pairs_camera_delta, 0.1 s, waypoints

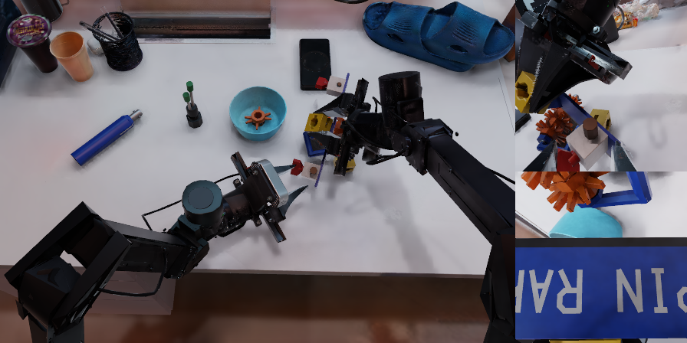R 108 -86 846, -67 -14 73, -28 96 -8, 34. L 65 12 809, 86 -42 29, 47 86 -17, 35. Camera 843, -3 -46 -89

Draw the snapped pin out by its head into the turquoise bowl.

R: rotation rx=+0.6 ry=-0.5 rz=-0.3 grip=-11 | L: position x=+4 y=-1 z=+0 rotation rx=-3.4 ry=-6.3 rz=+1.1 grip=+1
